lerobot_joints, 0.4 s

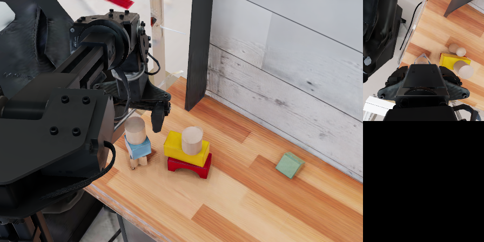R joints 31 8 22 2 61 4, 262 144 104, -1 -2 -100, 41 -91 1, 56. Camera -16 -129 627, 48 34 -81, 57 -82 0
{"j1.pos": 30.9, "j2.pos": 8.2, "j3.pos": 22.3, "j4.pos": 1.6, "j5.pos": 60.9, "j6.pos": 4.1, "grip.pos": 100}

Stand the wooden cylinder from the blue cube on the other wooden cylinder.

{"j1.pos": 31.3, "j2.pos": 10.9, "j3.pos": 24.0, "j4.pos": 1.9, "j5.pos": 56.2, "j6.pos": 4.0, "grip.pos": 100}
